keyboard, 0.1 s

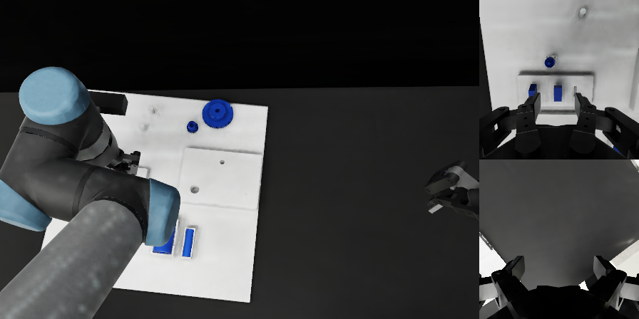R 271 539 117, 2 100 1, 77 -1 -64, 85. L -232 789 278, -1 100 0, 99 1 -10, 44. Camera 848, 0 93 36, 100 0 0

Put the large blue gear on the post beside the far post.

L> d8 r1 w9
